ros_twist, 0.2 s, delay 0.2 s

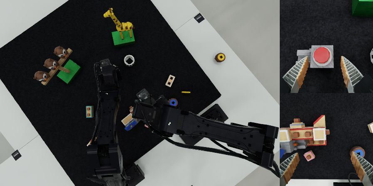R 239 -76 170, 18 4 -98, 5 -100 -4, 84. L 532 -13 45, 68 -18 -71, -29 -96 -3, 50. Camera 294 -49 833, 5 -3 -100, -57 -82 0

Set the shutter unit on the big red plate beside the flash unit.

right_twist: {linear: {x: 0.000, y: 0.000, z: 0.000}, angular: {x: 0.00, y: 0.00, z: 0.00}}
right_gripper: {position: 0.084}
left_twist: {linear: {x: -0.003, y: 0.000, z: 0.000}, angular: {x: 0.00, y: 0.00, z: 0.00}}
left_gripper: {position: 0.051}
